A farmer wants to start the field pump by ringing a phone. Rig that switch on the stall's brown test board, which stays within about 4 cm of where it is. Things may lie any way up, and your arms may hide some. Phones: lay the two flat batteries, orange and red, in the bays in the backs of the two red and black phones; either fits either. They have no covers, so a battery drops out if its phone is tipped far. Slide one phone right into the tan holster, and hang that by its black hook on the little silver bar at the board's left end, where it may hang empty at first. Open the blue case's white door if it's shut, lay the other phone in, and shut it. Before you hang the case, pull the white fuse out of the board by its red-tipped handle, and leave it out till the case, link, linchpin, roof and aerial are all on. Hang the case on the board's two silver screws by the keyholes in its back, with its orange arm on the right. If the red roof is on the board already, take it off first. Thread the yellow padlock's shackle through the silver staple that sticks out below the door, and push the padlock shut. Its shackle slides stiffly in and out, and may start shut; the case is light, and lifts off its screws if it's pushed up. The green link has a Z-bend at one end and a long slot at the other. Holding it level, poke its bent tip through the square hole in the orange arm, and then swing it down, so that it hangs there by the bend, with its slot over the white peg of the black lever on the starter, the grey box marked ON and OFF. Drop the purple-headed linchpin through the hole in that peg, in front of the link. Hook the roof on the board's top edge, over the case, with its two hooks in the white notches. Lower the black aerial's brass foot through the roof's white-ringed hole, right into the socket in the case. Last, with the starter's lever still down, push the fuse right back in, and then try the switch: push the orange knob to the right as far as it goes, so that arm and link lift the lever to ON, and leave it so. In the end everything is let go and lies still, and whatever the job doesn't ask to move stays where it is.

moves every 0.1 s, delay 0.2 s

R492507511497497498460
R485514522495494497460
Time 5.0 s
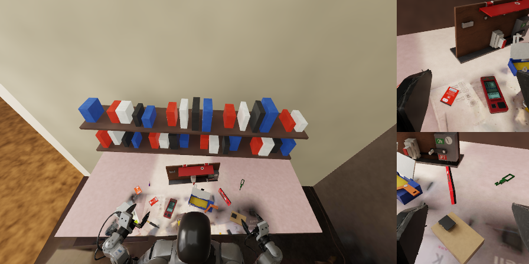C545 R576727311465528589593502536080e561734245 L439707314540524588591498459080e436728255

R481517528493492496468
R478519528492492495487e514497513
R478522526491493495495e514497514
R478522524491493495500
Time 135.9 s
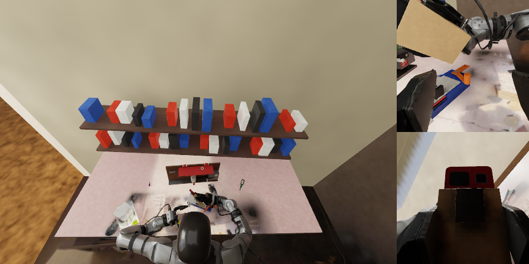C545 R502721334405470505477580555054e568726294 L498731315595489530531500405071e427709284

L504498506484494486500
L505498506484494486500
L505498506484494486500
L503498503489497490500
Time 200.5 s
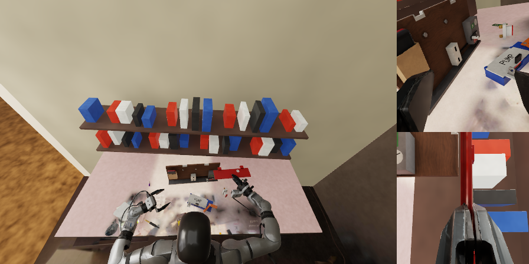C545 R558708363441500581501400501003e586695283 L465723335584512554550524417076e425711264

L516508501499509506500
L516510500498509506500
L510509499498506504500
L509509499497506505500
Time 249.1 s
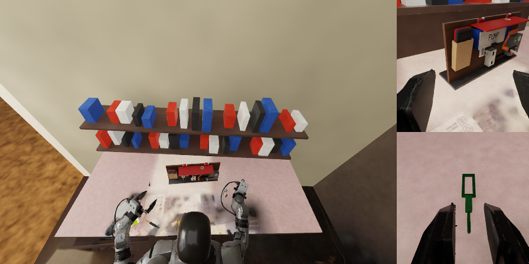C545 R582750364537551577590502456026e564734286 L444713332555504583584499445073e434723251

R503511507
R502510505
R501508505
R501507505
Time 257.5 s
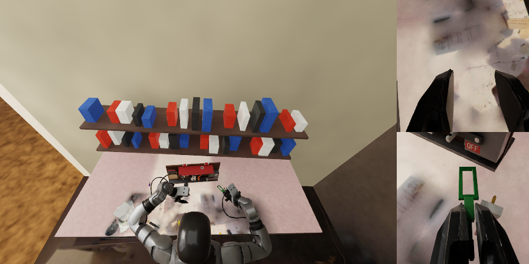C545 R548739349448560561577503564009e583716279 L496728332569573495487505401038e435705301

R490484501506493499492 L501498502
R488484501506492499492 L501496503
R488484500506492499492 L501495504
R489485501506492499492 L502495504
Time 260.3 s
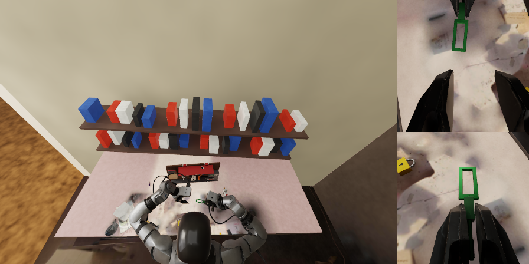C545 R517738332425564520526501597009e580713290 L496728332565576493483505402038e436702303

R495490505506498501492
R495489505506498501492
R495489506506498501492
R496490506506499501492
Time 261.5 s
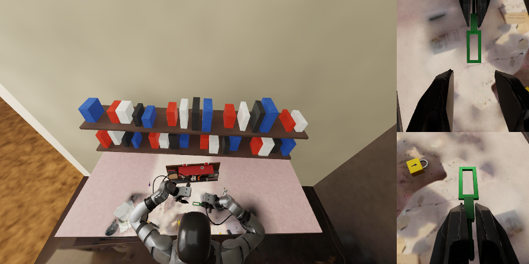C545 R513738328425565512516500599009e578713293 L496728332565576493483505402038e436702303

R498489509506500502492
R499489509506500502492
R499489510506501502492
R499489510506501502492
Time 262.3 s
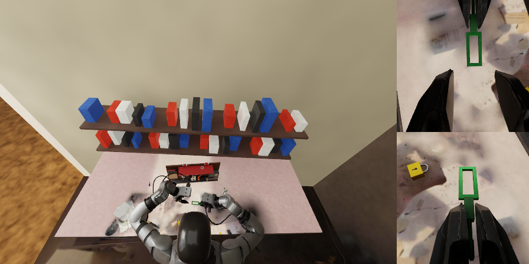C545 R511736329424563513515497599009e578713294 L496728332565576493483505402038e436702303

hold
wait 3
L503503500
L506506500501499500500
L508508499
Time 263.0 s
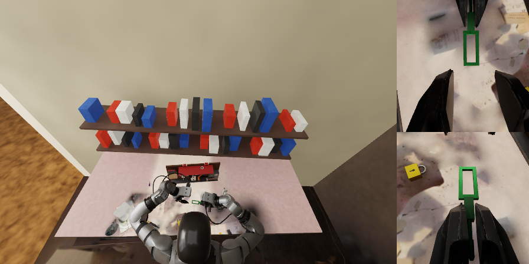C545 R511735330424563515515496599009e578713294 L497728332565576493484506402038e436702303

L507509498500499501500
L507508498
L506508498500499502500
L506507498
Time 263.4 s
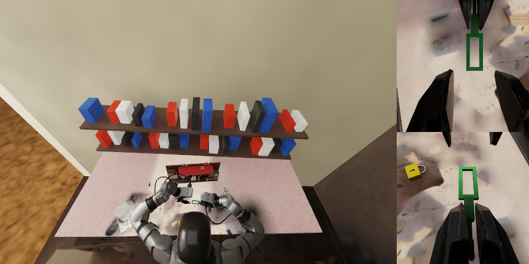C545 R512735330424563515515496599009e578713294 L499730333565576496485507401038e437703304

L505507498
L505505498
L504505498
L504506498
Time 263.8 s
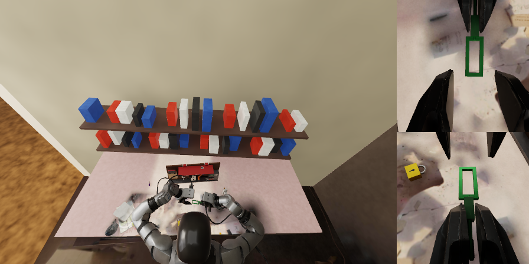C545 R512735330424563515515496599009e578713294 L501732332564577496486507401038e438704305

L504506498
L503506499
L503506499
L504506499
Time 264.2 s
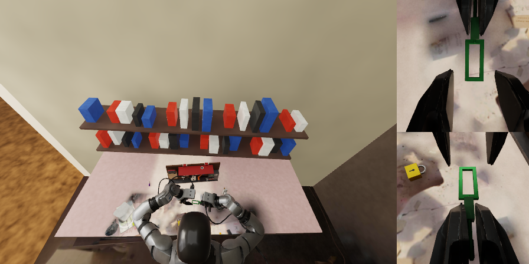C545 R512735330424563515515496599009e578713294 L502733332564577496486507401038e439705305

L504506499
L503506499
L503506498
L504506498
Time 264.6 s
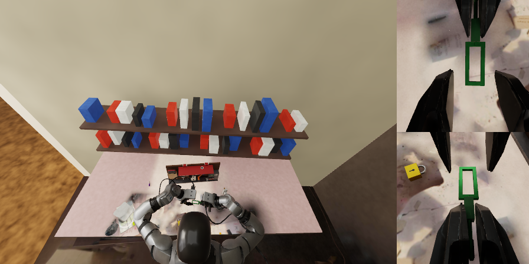C545 R512735330424563515515496599009e578713294 L503734332564577496486507401038e439706306

L503505498
L501503499
L500502499
L501502499
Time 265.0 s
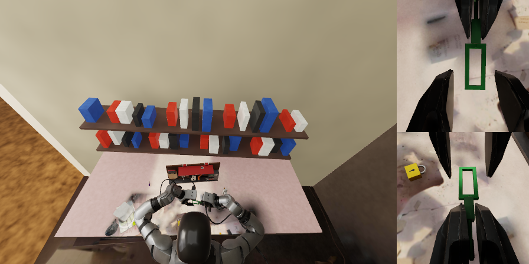C545 R512735330424563515515496599009e578713294 L504735332564577496486507401038e440706306

L501502499
L500502499
hold
hold
L500500499500500500471
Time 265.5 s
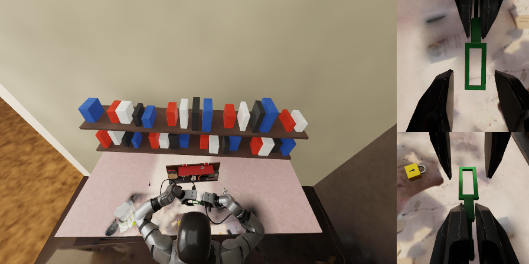C545 R512735330424563515515496599009e578713294 L504736332564577496486507401038e440707306

L500500499500500500471
L500500499500500500484
L500500500500500500490
L500500500500500500490
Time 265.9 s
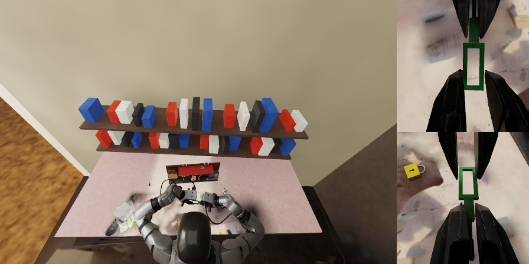C545 R512735330424563515515496599009e578713294 L504736331564577496486507401019e440707306

L500500500500500500490
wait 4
R500500500500500500518
R500500500501500500518
R500500500501500500513
hold
hold
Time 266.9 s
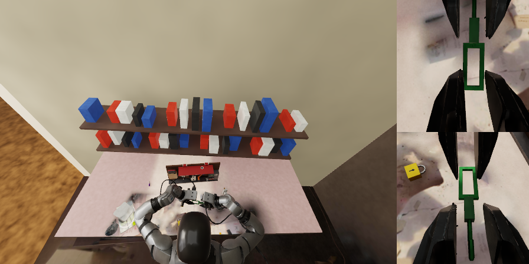C545 R512735330424563515515496599025e578713294 L504736331564577496486507401019e440707306

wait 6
R510493498
R519485497
R523479495
R521476493
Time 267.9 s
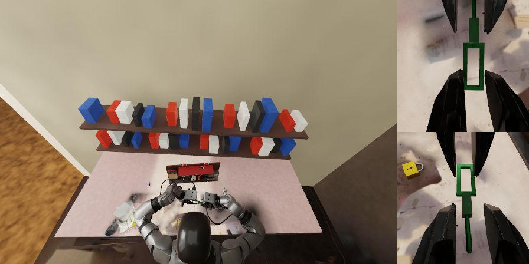C545 R516733330425564518517493598025e580711292 L504736331564577496486507401019e440707306

R513484495
R504491497
R499497498
hold
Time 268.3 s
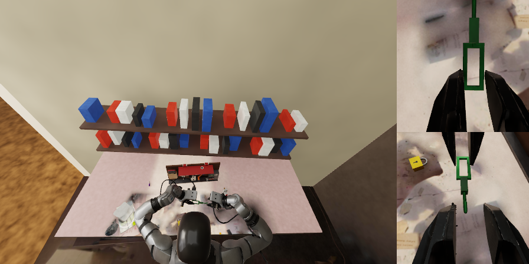C545 R521728329425563517516493598025e583707288 L504736331564577496486507401019e440707306

hold
hold
hold
hold
hold
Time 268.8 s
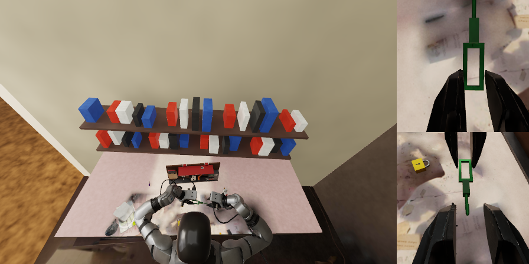C545 R521727329424563516516493599025e583707288 L504736331564577496486507401019e440707306

hold
R498500505495502505500 L500498500496496495490
R496500511490504511500 L499496499491493490490
R493500511486504515500 L499493499488490486490
R491501508486504516500 L499491501488490485490
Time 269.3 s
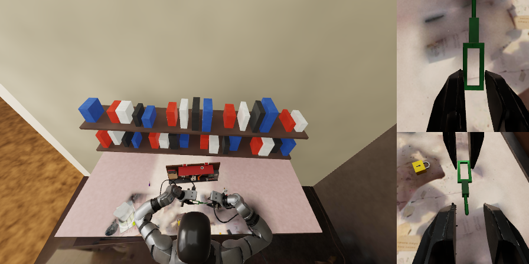C545 R520727330421559515518500598025e583708288 L504736331567574494489502401019e439708305

R490500504486504516500 L500490501489490485490
R490499502487504517500 L499490501489490485490
R490496502488504517500 L498489501489490484490
R489495501488504517500 L497489502489490484490
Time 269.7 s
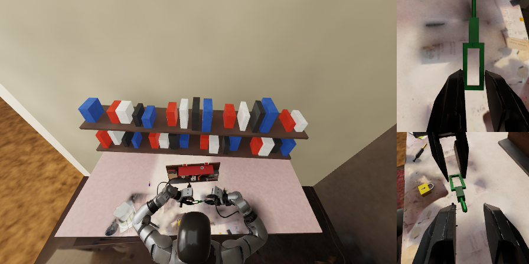C545 R518728333411544511522520595025e580714289 L503735331579561493501487401019e437712301

R489493501488504517500 L497488502490490483490
R489493500488504517500 L497489502490490484490
R490494500487504517500 L497489502490490483490
R490494500487504517500 L497489502490490483490
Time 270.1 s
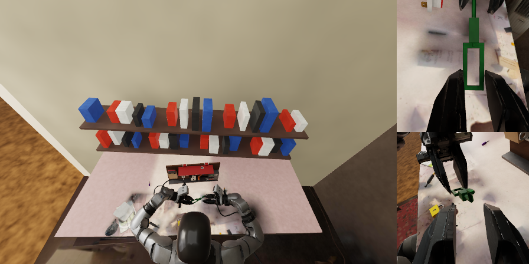C545 R515727333405528512522536591025e578719288 L502733331588548495510473404019e435715297

R491494501487504517500 L497489502491490483490
R491494501488504517500 L498489501491490483490
R492494501488504517500 L498490501491490483490
R491494501488504517500 L498490501490490482490
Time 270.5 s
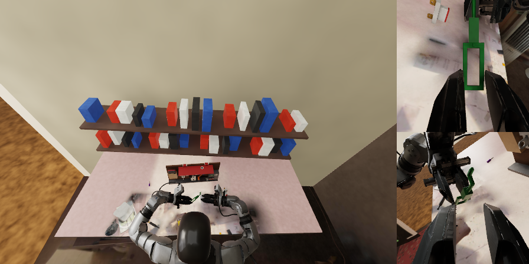C545 R512726334402510516518554582025e575725287 L500732331595531502516458411019e434719292

R492493501489504517500 L498491502491491483490
R492494501490503516500 L498491501491492484490
R494495500493502512500 L499493501494494488490
R493496499494501511500 L499494500494495490490
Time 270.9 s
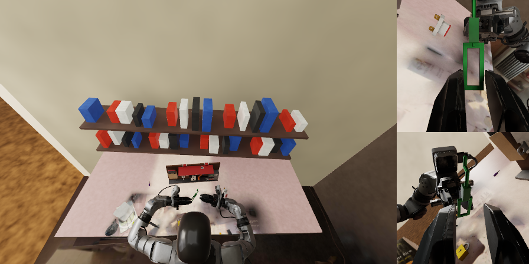C545 R510725336403493522512568573025e571730284 L499730332598514511517443419019e434723287

R493497499494501511500 L499494500494495490490
R492497499493501512500 L498494500492495489490
R493497498495500508500 L499495500495497491490
R493496498495500508500 L498495500495497491490
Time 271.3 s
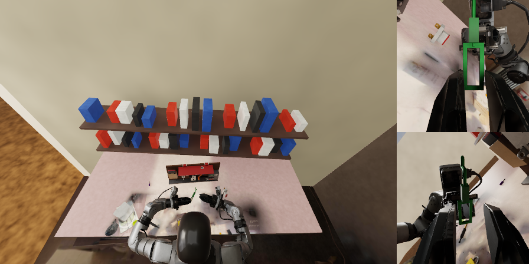C545 R509725337406481528504575566025e567733282 L498729332598503518515434427019e434726283

R493497498495501509500 L498496499494497491490
R492497499494501511500 L497495499493496490490
R492497499495500509500 L498495499494497491490
R494496497497499506500 L497495499494496490490
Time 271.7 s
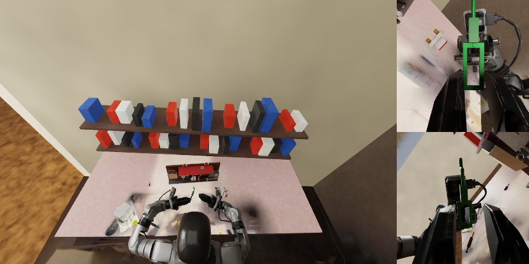C545 R508725338409475532500579561025e565735281 L498728332598497521513428431019e435727281

R495497495499498503500 L496496500493496489490
R494497495500498502500 L496496500492496488490
R494496495501498502500 L497496500494497491490
R494496495501498502500 L499496499497499495490
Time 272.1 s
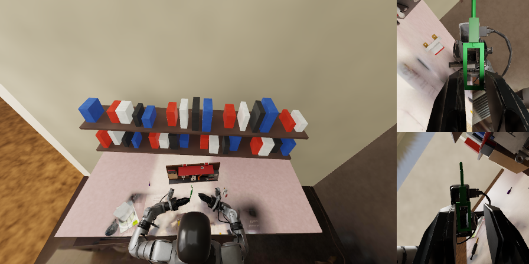C545 R508725339411471535497581558025e563736280 L496728332596489527509422438019e435729279

R495497495 L500497499
R496498496 L500498498
R498498498 L500498498
L501498498
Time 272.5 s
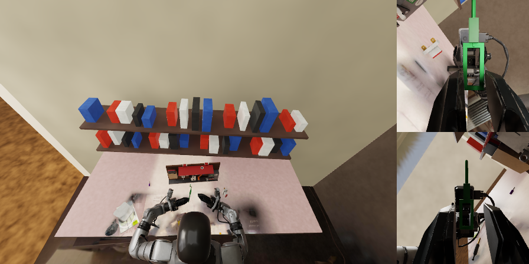C545 R507725338411470534495581559025e563737280 L496727333595486529506419441019e435730278

L501498498
L501499498
L501499498
hold
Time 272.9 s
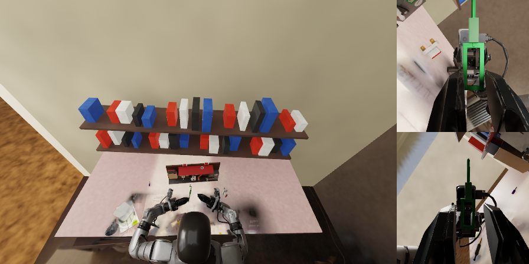C545 R507724337411469533494581559025e563737280 L496727333594485529506419442019e435730278

hold
hold
hold
R490497502500498498500
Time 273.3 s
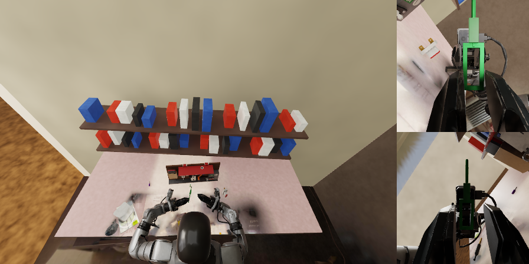C545 R507724337411470533494581559025e562737281 L496727332595485529505419442019e435730278

R482495503499497497500
R479494503499496497500
R483496502499497497500
R489498502499498498500
R491499502
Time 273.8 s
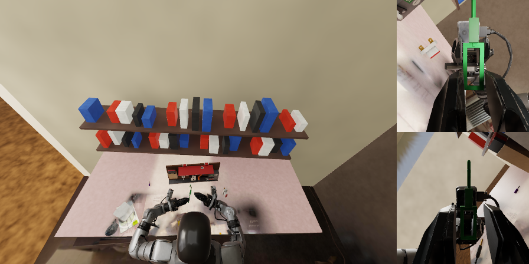C545 R500722339409472530495581559025e560737284 L496727332595485529505419442019e435730278

R491499503
R491498503
R493499503
R495499503
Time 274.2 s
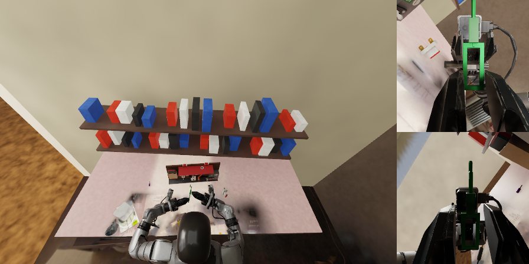C545 R497721340408473529495581558025e559737286 L496727332595485529505419442019e435730278

R495499503
R494499503
R494499503
R496499502
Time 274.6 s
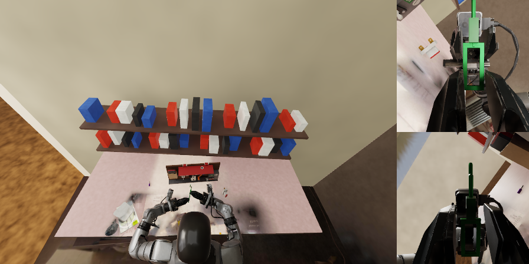C545 R496721340408473529495582558025e557737287 L496727332595485529505419442019e435730278

R498500502
hold
hold
hold
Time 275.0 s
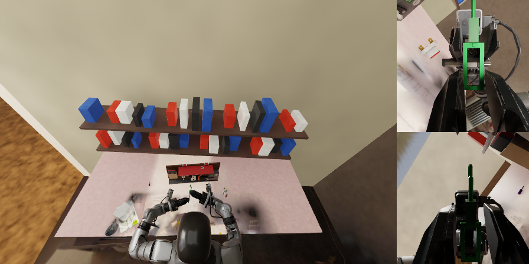C545 R495720341408473529495582557025e557737288 L496727332595485529505419442019e435730278

hold
R500501501501500499474
R500501500501500499474
R500501500501500499488
R500500499500499500492
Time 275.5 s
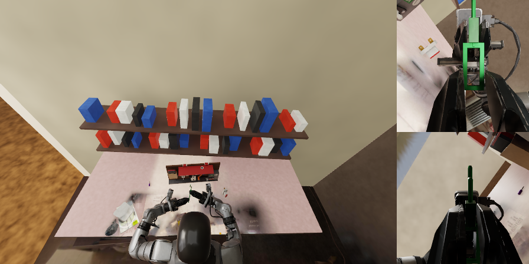C545 R495720341408473530495582558010e557737288 L496727332595485529505419442019e435730278

R500500499500499500492
R500500499500499500492
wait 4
L499500500500500500518
L500500500500500500518
L500500501500499500512
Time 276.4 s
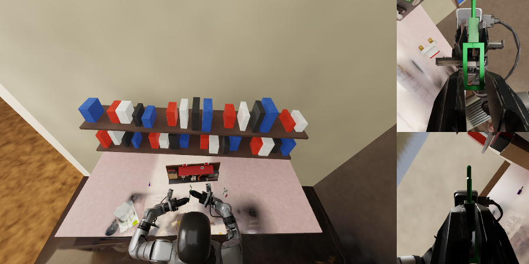C545 R495720341408473528494581558008e557736288 L496727332595485529505419442024e435730277

R500500502 L500500501
hold
hold
hold
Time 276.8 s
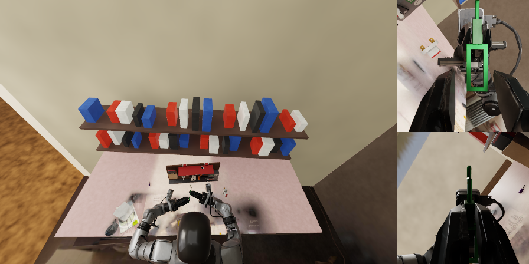C545 R494720340408474528494581558008e557736288 L496727332594485529506419442036e435730277

hold
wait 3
L495501498
L491502497
L489502496
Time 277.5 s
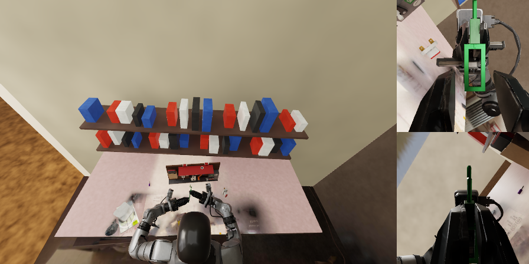C545 R495721341408474529495581558008e557736288 L496727332594485530505419442036e435730277

L489503498
L489503498
L490503498
L492503499
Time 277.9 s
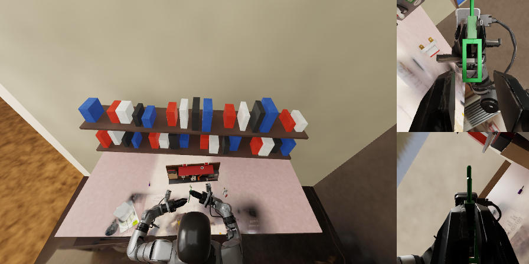C545 R495720341408474529495581558008e557736288 L492727331594484529504419442036e434729275

L492503499
L492503499
L492503499
L493502499
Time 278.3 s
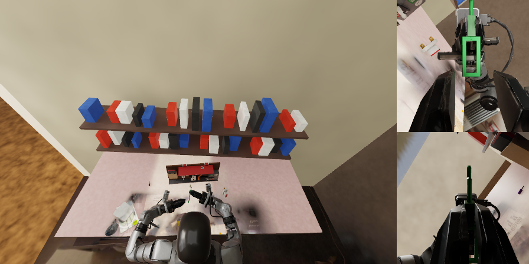C545 R494720341408474529495581558008e557736288 L490727330594484529504419442036e433728275

L493502499
L493503499e501501499
L493503500e501502499
L494503499
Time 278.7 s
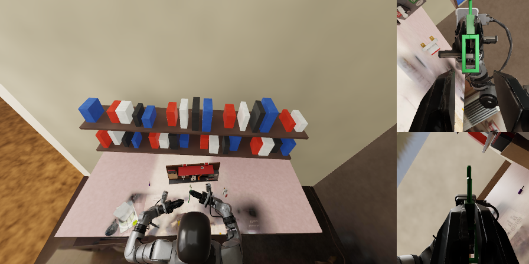C545 R494720341408474529495581558008e557736288 L488728330594484529504419441036e433727274

L494504498
L494504498
L494503499
L493503499
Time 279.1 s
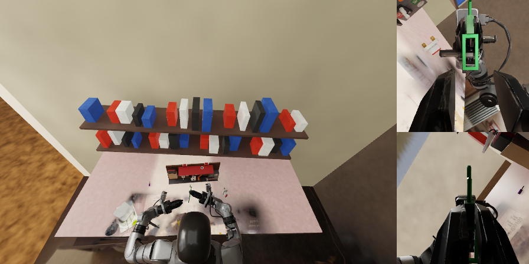C545 R494720341408474529495581558008e557736288 L487728329594484529504419441036e433728273

L493503499
L495503499
L497503500
L498503500
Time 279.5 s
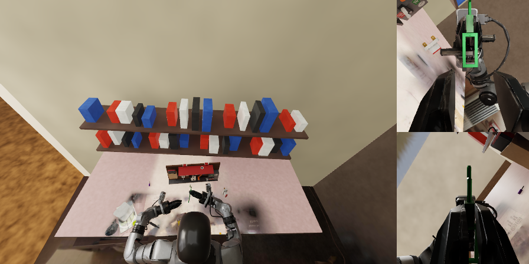C545 R494720341408474529495581558009e557736288 L485728329594483529504419441036e433727272

L498503500
L498502500
L499502500
hold
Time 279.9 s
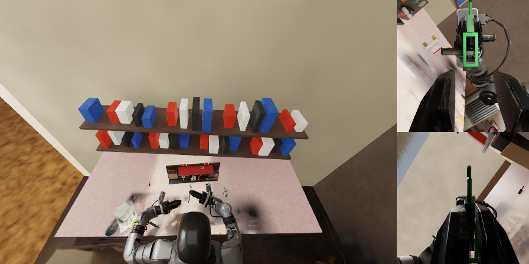C545 R494720341408474529495581558009e557736288 L485728329594484530505419441036e432727272

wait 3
R506502503500501497492 L496499500502499501500
R511503506499502494492 L493498501503497503500
R515504507498502493492 L490496503505496504500
R515503507498501493492 L490494503506496504500
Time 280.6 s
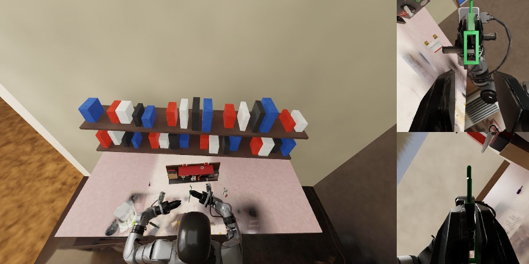C545 R495721341408476529497582558009e557736288 L484729329594485530506419441036e432726272

R515503507499501493492 L491494503507496505500
R514504507499502493492 L492495502506496504500
R515504507498502493492 L492494502506496504500
R515503508498502493492 L491494502506496504500
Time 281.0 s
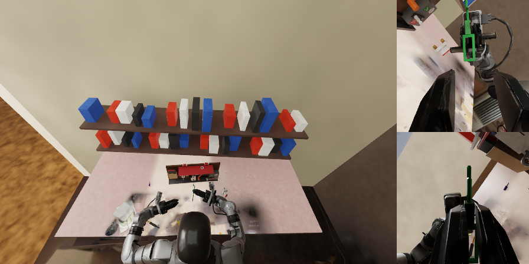C545 R500722344406484531505583556009e561734290 L480728330593488534513423438036e431725270

R517502509498502492492 L490494502507496505500
R517502509498502492492 L490493502507496505500
R518502509498502492492 L490493502507496505500
R514502507499502494492 L492494501505497504500
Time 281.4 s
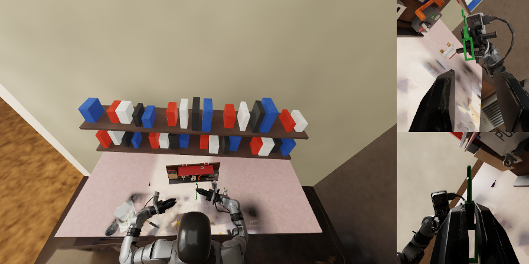C545 R505724346406494533514583554009e564731291 L477727330592491538520428434036e430723268

R515502507498502494492 L492494501505496504500
R516501508498503493492 L490494501506496505500
R518501509498503491492 L488493502507495506500
R518501509498503491492 L488493502507495506500
